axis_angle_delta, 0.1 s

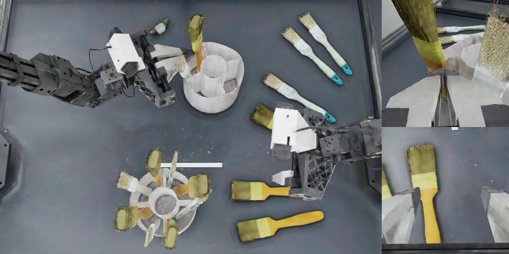R -9 -162 105, 0 49 -87, 99 -14 -7, 58. L 204 3 110, 41 -90 -12, -91 -42 1, 0. Camera -148 -4 822, 28 0 -96, -1 -100 0

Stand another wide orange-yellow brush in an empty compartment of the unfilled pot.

right position: -2.9 0.0 -0.6; rotation: -0.73 -0.07 0.68 7.3; gripper: 5.8
left position: -0.7 0.9 -2.6; rotation: 0.94 0.32 -0.10 4.7
